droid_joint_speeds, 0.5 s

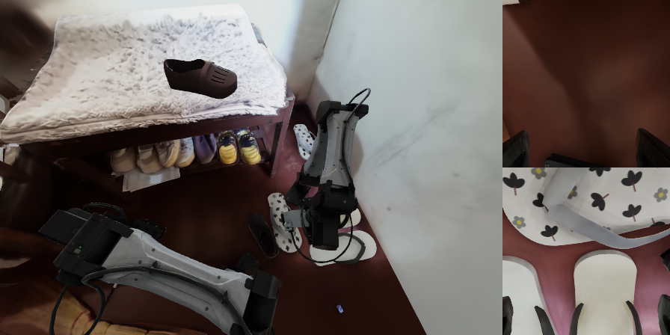R joints 118 74 50 -68 0 72, -89 -63 102, 0 -3 -100, 72 -70 2, 98. L joints 18 73 82 -85 0 0, 223 300 247, 24 7 -97, 31 -95 1, 71. Camera -21 189 750, 30 -42 -86, -79 -61 1

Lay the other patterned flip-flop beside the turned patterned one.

[-0.24, 0.22, 0.00, 0.20, -0.01, -0.27, 0.00, 0.00, 0.00, 0.00, 0.00, 0.00, 0.00, 0.26]
